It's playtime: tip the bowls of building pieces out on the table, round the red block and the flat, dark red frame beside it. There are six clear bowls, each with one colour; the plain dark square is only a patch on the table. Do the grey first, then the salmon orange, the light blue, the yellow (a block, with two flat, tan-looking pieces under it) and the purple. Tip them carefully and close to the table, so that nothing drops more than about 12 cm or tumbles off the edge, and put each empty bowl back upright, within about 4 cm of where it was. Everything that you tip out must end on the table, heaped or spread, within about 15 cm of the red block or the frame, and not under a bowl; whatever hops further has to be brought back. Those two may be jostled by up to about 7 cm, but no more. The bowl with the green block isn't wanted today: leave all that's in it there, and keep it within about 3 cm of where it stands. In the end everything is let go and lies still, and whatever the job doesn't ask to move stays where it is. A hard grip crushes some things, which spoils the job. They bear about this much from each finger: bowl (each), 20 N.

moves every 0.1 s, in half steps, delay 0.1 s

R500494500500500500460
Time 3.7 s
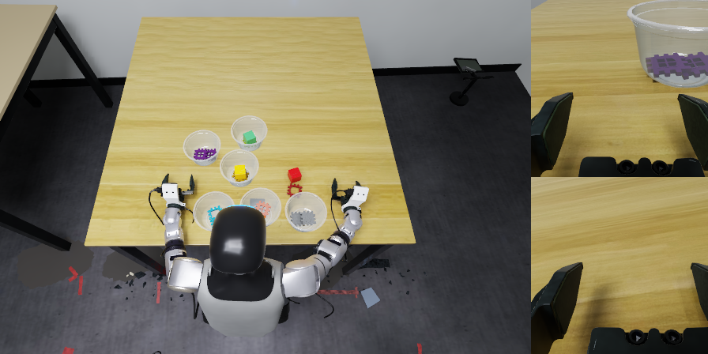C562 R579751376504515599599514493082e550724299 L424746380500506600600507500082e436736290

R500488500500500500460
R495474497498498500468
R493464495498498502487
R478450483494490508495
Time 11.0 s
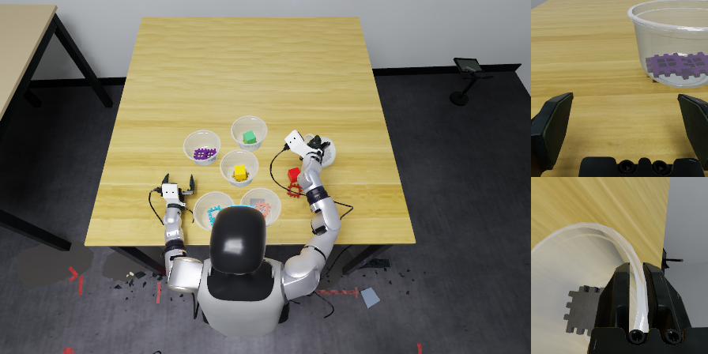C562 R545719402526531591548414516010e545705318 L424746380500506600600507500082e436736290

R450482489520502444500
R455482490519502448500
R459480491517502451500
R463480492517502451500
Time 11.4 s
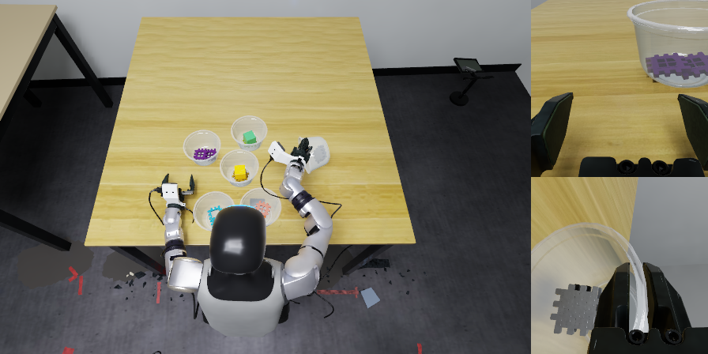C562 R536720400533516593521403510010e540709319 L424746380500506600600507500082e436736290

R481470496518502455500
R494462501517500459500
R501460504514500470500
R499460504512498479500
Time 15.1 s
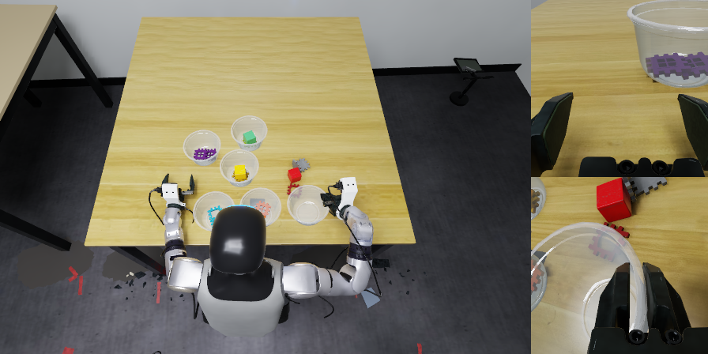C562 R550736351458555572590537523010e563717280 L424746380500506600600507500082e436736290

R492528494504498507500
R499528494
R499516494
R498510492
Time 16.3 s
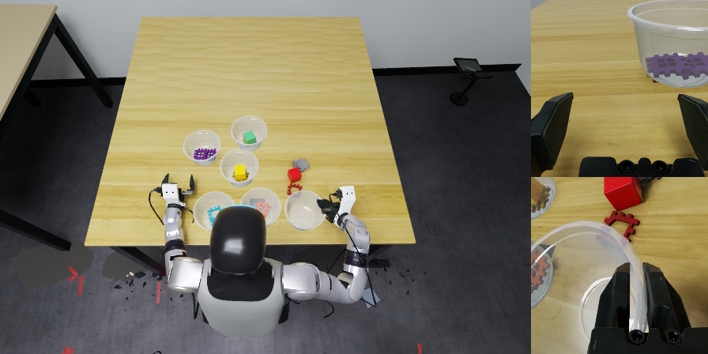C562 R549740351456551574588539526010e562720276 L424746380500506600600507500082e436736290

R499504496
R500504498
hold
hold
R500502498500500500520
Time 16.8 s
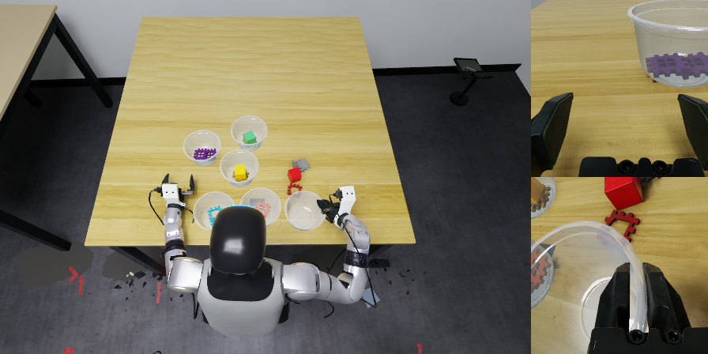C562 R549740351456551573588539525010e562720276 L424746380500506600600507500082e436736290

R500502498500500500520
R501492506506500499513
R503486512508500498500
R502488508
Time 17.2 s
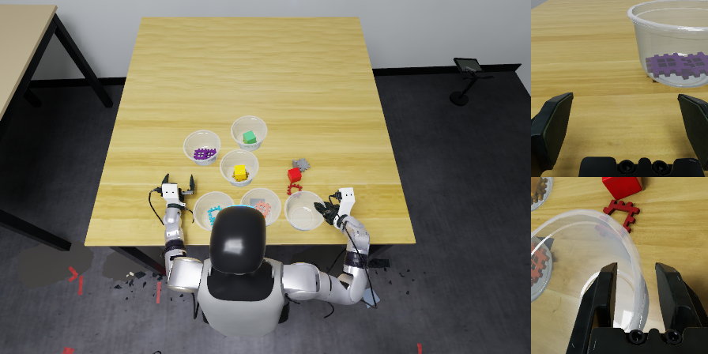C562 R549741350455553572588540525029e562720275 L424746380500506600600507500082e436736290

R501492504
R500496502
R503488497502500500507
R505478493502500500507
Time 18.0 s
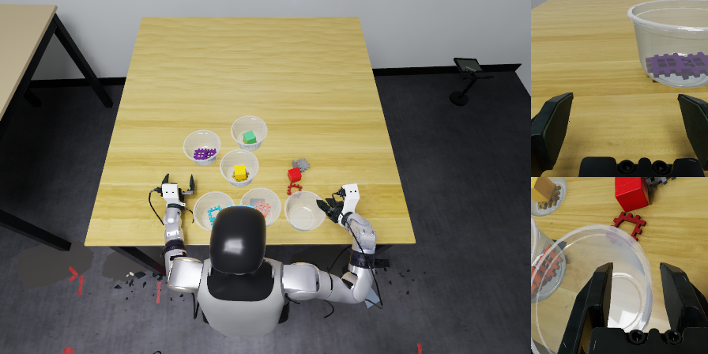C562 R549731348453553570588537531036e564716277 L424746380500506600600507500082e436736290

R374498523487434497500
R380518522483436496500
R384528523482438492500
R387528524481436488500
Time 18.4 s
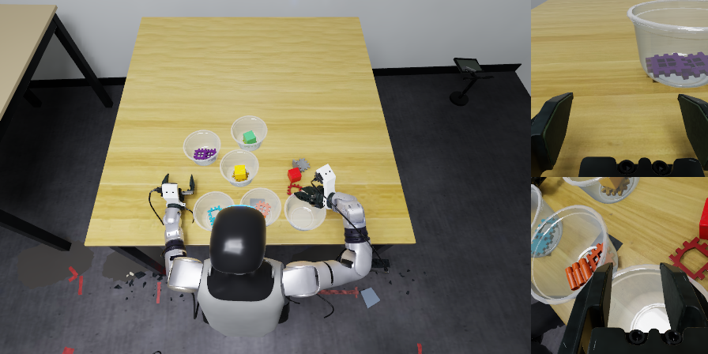C562 R524725354428556542566537565036e563708295 L424746380500506600600507500082e436736290

R398532521483442488500
R414534520485450487500
R443530513488466491500
R464520512492476492500
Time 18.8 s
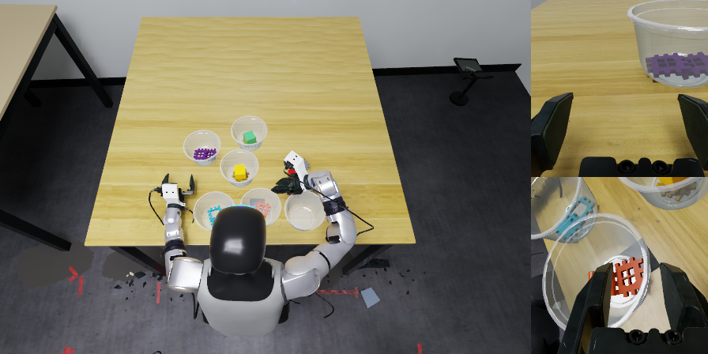C562 R507728358422561512543539581036e555703311 L424746380500506600600507500082e436736290

R485512507495490495500
R493504506
hold
R496496501
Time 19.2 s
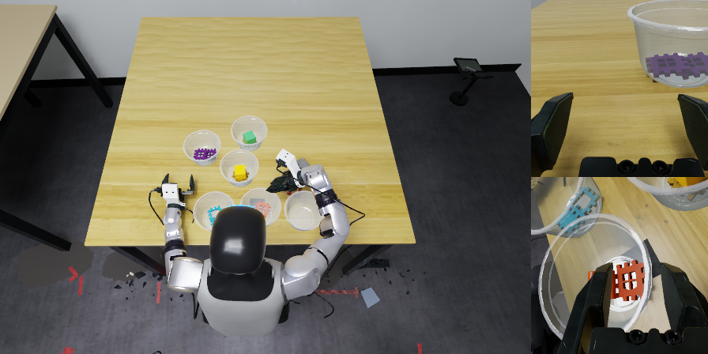C562 R505730358423563507541540582036e552702314 L424746380500506600600507500082e436736290

R496496501
R496496501
R497496503
R497496503
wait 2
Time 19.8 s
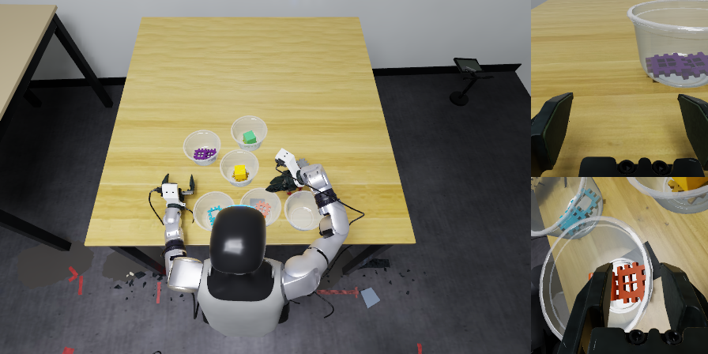C562 R505729359423563507540540582036e551702315 L424746380500506600600507500082e436736290

hold
R492514502
R486526503
R479546505
R475558506
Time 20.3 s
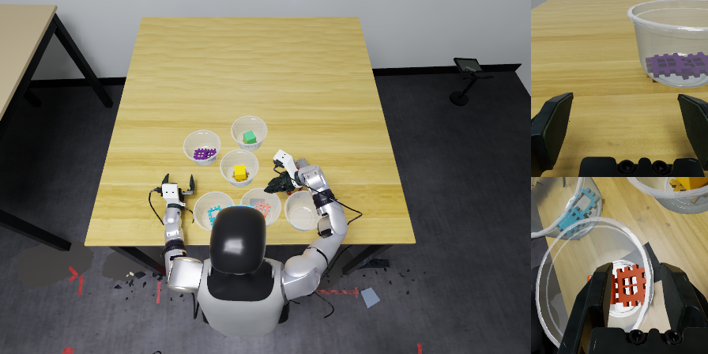C562 R502733359423563506540541582036e550704315 L424746380500506600600507500082e436736290

R479552505502500500494
R487538505502500500494
R495518505502500500488
R498510502502500500488
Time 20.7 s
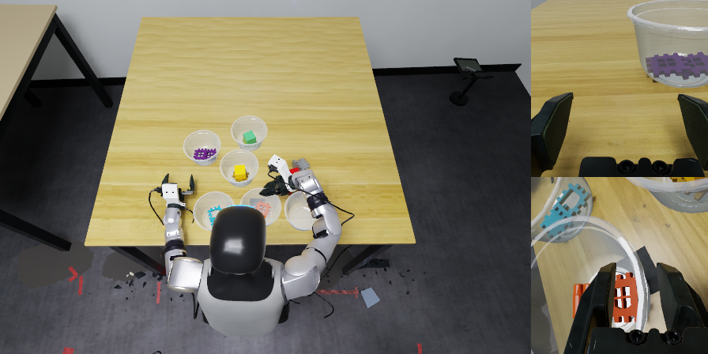C562 R499740359422563506540540582027e548708315 L424746380500506600600507500082e436736290

R500504500502500500488
R500502500500500500488
R498502498500500500490
R500502498500500500494
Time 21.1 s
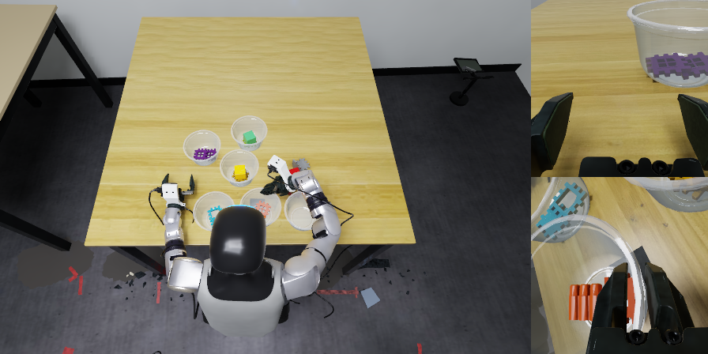C562 R499741359423563507540540582009e547708315 L424746380500506600600507500082e436736290

hold
hold
hold
R500490500
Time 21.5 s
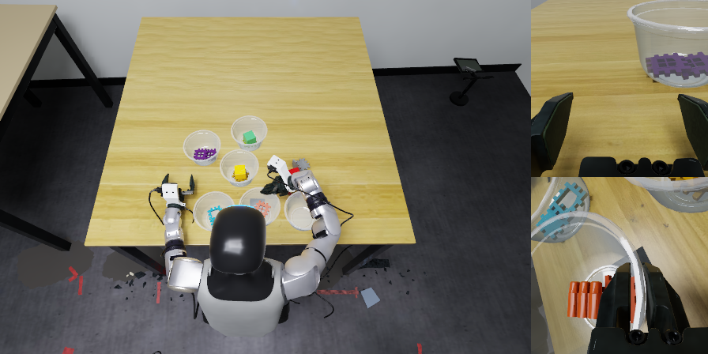C562 R499741359423563507540540583009e547708315 L424746380500506600600507500082e436736290

R500478500
R500446500
R498418500
R496422499
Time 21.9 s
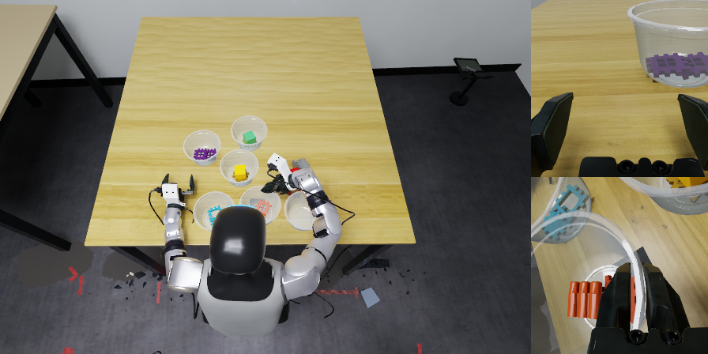C562 R500734360424565508541538583009e548706316 L424746380500506600600507500082e436736290

R497442495
R497468497
R497482497
R496490499
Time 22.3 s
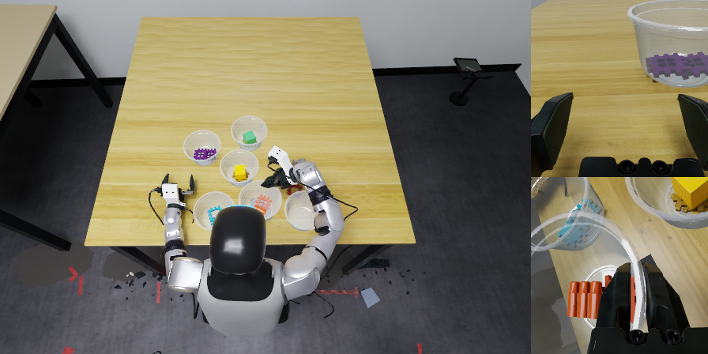C562 R500728360424565508541539582009e548702317 L424746380500506600600507500082e436736290

R496490499
R496492499
R496492499
R498492500
R498494500
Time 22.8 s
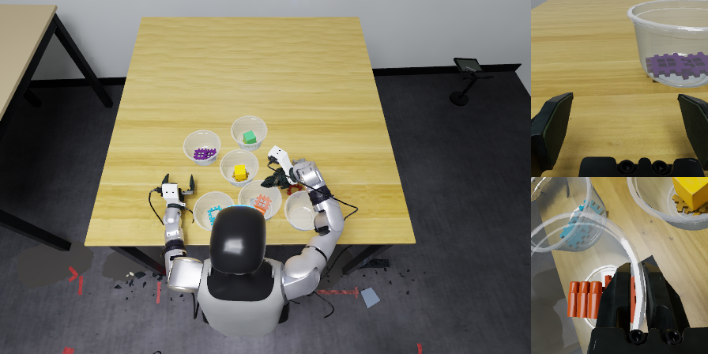C562 R499727360423564507541539582009e548701317 L424746380500506600600507500082e436736290

hold
hold
hold
R510490506503502497500
R518478514509502494500
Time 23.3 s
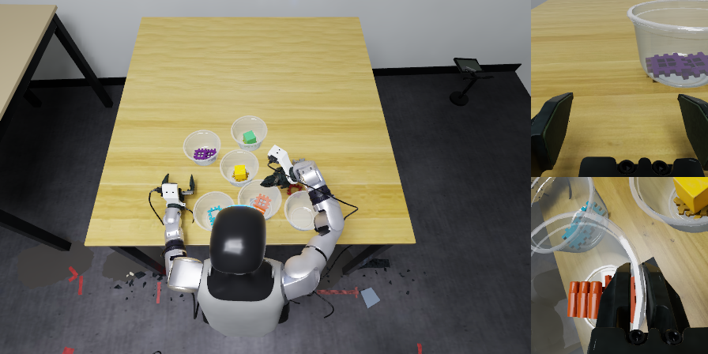C562 R499726360423564508541539583009e548699317 L424746380500506600600507500082e436736290

R540454532517506486500
R560440546526510478500
R585436565536516471500
R599440574541518466500
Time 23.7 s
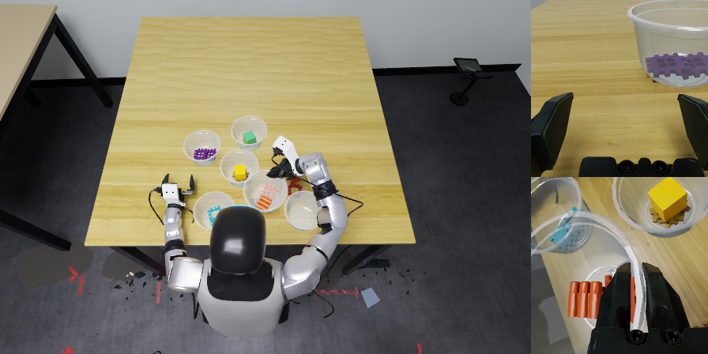C562 R508714367430568521547522585009e549693318 L424746380500506600600507500082e436736290

R614456585546520461500
R623468589550522458500
R627482590553524455500
R627486588557524454500
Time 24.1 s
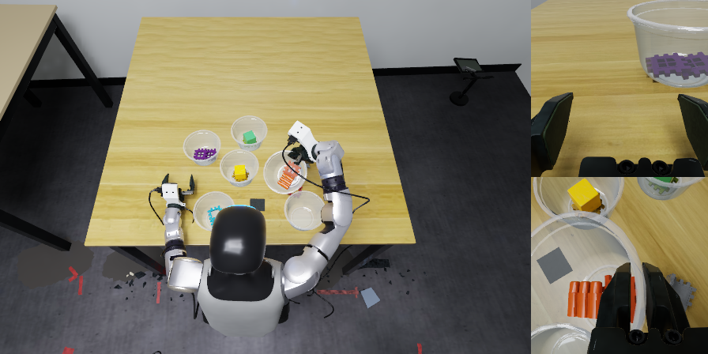C562 R527707382449571549558486580009e551687317 L424746380500506600600507500082e436736290

R614490574559524452500
R603494563559524452500
R575492540561522451500
R551490525563520453500
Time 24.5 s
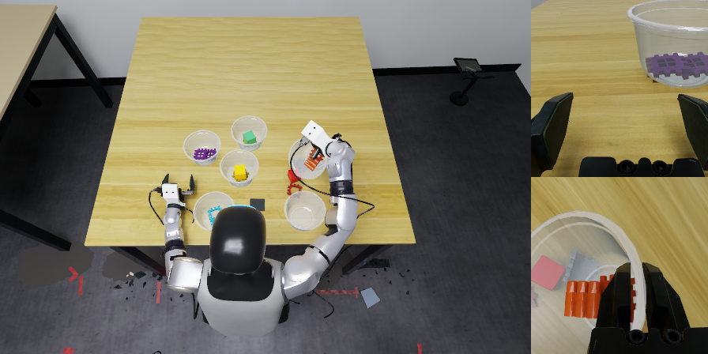C562 R546708393477559577560446559009e555691313 L424746380500506600600507500082e436736290

R520492499563518453500
R498490484562518457500
R480490468557516460500
R475488461553516463500
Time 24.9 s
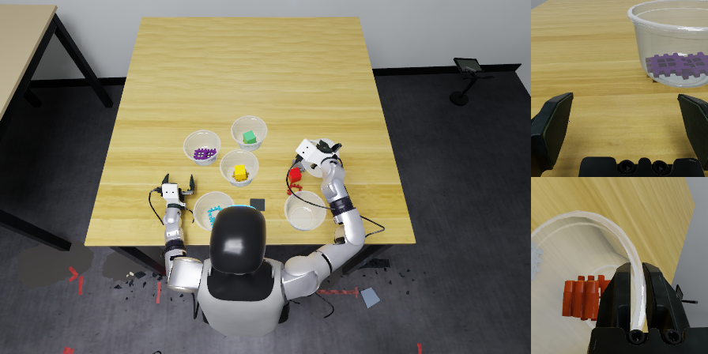C562 R547712391498535594547417531009e560700305 L424746380500506600600507500082e436736290

R476486460550516466500
R479486462546516469500
R477492464541514472500
R479494464538514471500
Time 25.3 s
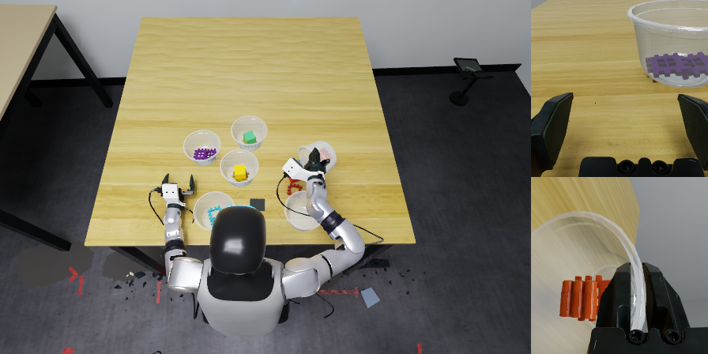C562 R542713384510510599534406506009e561708301 L424746380500506600600507500082e436736290

R482492467536512471500
R485490471536510469500
R496484481530508470500
R502476489524506470500
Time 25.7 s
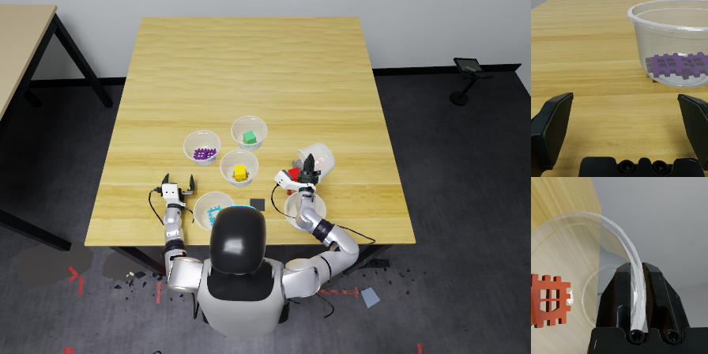C562 R539712380515490598519403487009e559713301 L424746380500506600600507500082e436736290

R509478496517504478500
R508480498512502483500
R506484499508500490500
R502490498505500493500
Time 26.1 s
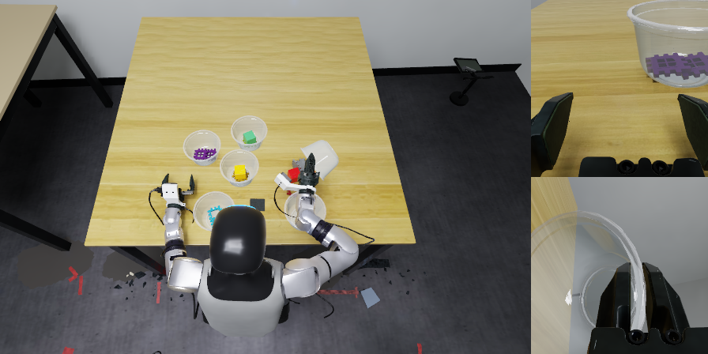C562 R541710380516483597510402481009e559713301 L424746380500506600600507500082e436736290

R500492498505500495500
R500492498505500497500
R500492498
R500492498
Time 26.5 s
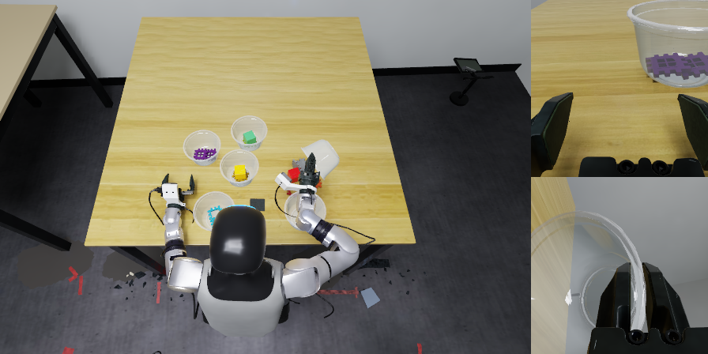C562 R541710380515482597509402480009e559713301 L424746380500506600600507500082e436736290

R500494498
hold
hold
hold
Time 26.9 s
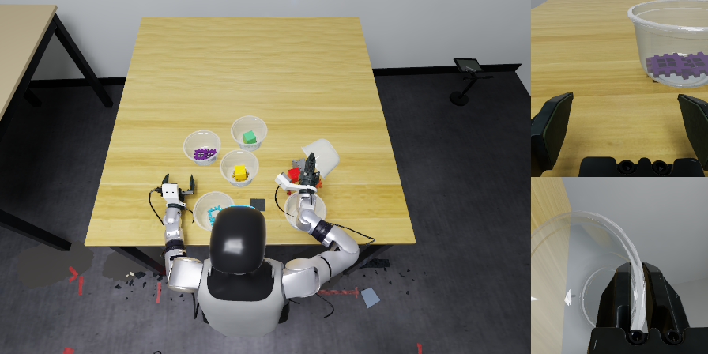C562 R540709379515480597508403479009e559712301 L424746380500506600600507500082e436736290

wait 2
R508494506493498504500
R514486515486494509500
R524486533469488524500
R531488544458484532500
